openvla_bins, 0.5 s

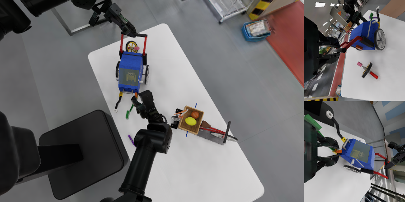R -82 -27 839, -42 -49 77, 89 -39 23, 22. L -90 -349 792, 70 55 47, 13 -73 67, 16. Camera 899, 0 -24 -97

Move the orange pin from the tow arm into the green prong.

139 153 100 138 129 135 65 128 128 128 128 128 128 0
